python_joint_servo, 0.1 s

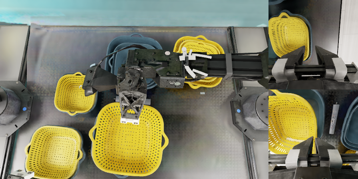R joints -4 24 -16 14 83 -1, -12 3 163, -24 0 -97, 97 -9 -24, 2. L joints -62 3 25 20 70 -64, -245 258 119, 25 -23 -94, -96 7 -27, 27. Camera -129 12 716, 29 -2 -96, 2 -100 3
right.servo_j([-0.074, 0.422, -0.273, 0.248, 1.443, -0.018])
right.gripper.move(0.002)
left.servo_j([-1.078, 0.051, 0.439, 0.349, 1.218, -1.115])
left.gripper.move(0.027)

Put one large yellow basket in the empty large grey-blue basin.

right.servo_j([-0.074, 0.441, -0.294, 0.249, 1.433, -0.003])
right.gripper.move(0.000)
left.servo_j([-1.074, 0.057, 0.447, 0.351, 1.221, -1.122])
left.gripper.move(0.028)
